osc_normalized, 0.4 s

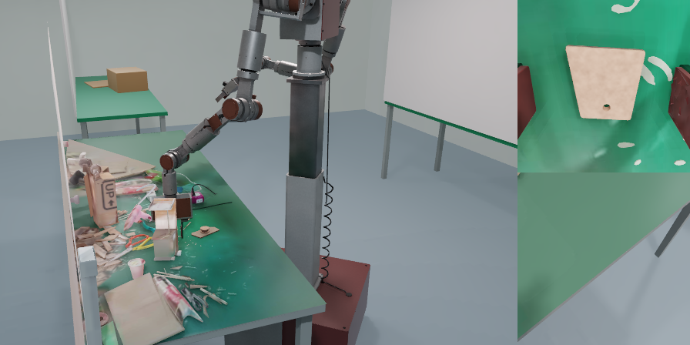R 611 -422 346, 74 1 -68, 2 -100 1, 84. L 361 546 13, -1 1 -100, -82 -57 0, 58. Base. Camera -546 1963 871, 34 -87 -34, -93 -37 0

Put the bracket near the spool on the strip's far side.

[0.000, 0.000, 0.000, 0.000, 0.000, 0.000, -1.00, -0.012, -0.007, 0.008, -0.007, 0.000, -0.005, -0.39, 0.000, 0.000, 0.000]
